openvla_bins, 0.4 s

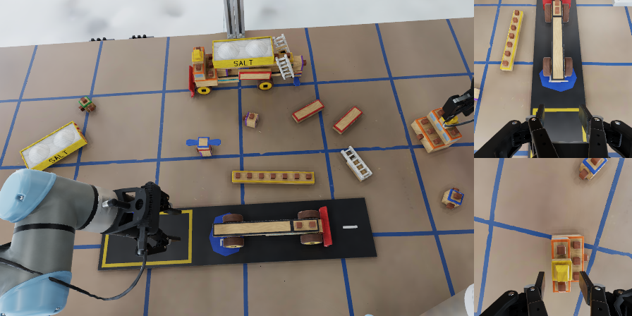R 561 -112 777, 6 39 92, -96 28 -6, 50. L -136 149 670, 53 32 79, 4 92 -39, 54. Camera 807, -6 -39 -92

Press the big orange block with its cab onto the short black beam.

128 128 130 128 128 128 147 128 128 128 128 128 128 157
